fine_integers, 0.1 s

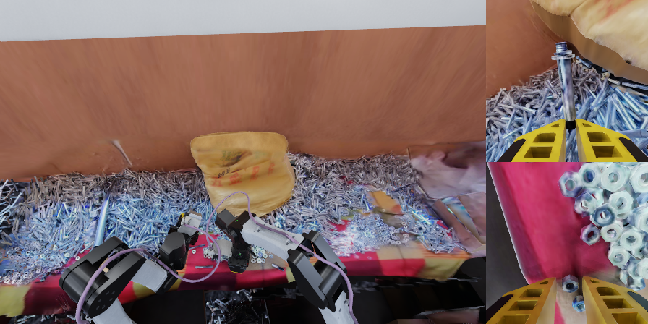R 246 12 335, -13 9 -99, 99 -9 -14, 21. L 374 203 423, 99 3 -15, -3 -90 -43, 7. Camera -63 -19 1189, 69 3 -73, 6 -100 1
24581,1188,33548,-22051,-20112,453,2140,37380,20296,42264,-21255,4452,-18159,744

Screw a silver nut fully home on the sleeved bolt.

24607,1218,33547,-22048,-20113,428,1925,37380,20296,42265,-21268,4458,-18135,0
